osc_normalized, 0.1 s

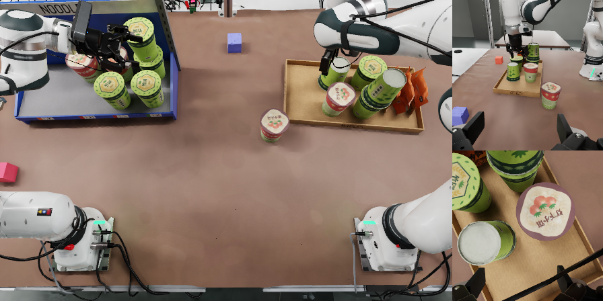R 551 -351 181, -9 -18 -98, -86 50 -1, 90. L 477 274 349, -1 -95 -32, -100 0 2, 90. Camera -91 13 1034, 35 1 -94, 0 -100 -1

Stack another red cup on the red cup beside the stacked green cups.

[0.069, -0.078, -0.005, 0.040, -0.031, -0.065, -1.00, -0.039, -0.171, -0.002, 0.002, -0.001, -0.080, -1.00]
